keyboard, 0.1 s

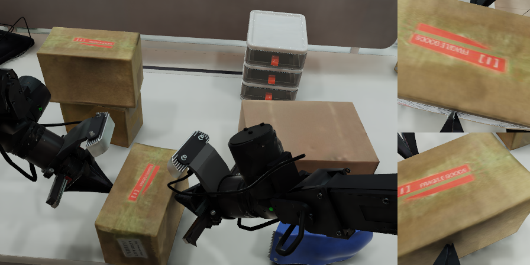R -9 518 394, -69 59 41, 52 2 85, 0. L -131 525 418, 76 65 -7, -1 -9 -100, 0. Camera 623, 2 69 73, 100 -3 0

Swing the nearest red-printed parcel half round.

R> d4 f1 w8 k3 L> d4 r1 s9 i1 q4
